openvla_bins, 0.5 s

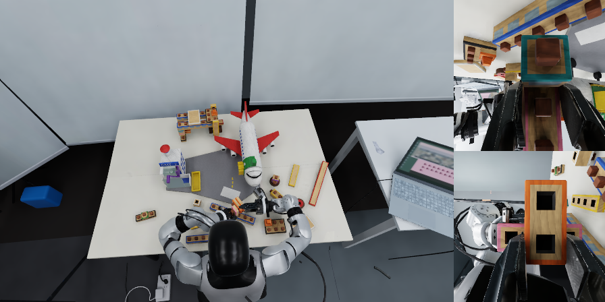R 64 252 1043, -100 7 -1, 3 50 87, 32. L 30 277 1044, 60 3 80, -56 -70 44, 31. Camera 1153, -2 -52 -85

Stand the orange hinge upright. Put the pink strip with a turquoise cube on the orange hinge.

122 132 125 126 126 127 60 131 124 127 129 129 126 58
